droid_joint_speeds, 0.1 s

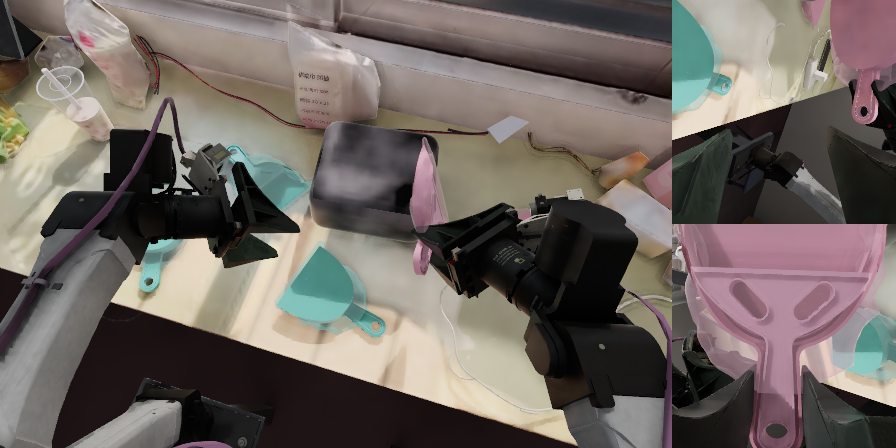R joints 13 73 62 -26 -25 64, 325 -50 234, 61 57 -55, -30 -48 -83, 32. L joints 15 75 60 -47 51 -35, 283 153 205, 48 -68 -55, 32 -45 84, 70. Camera 101 14 702, 41 12 -90, 28 -96 0

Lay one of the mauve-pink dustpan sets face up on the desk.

[0.14, -0.05, 0.14, -0.40, 0.37, -0.25, 1.00, 0.28, 0.02, 0.10, -0.36, -0.28, 0.57, 0.20]
